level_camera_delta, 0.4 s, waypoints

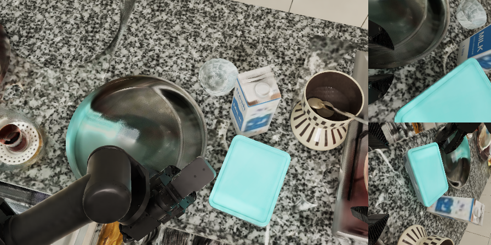R 290 916 178, -55 59 60, 73 0 68, 100. L -5 1002 295, 25 84 49, 62 25 -75, 39. Camera 1062, 0 91 40, 100 0 0

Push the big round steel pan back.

R500496497501502501500 L498513502500499501501
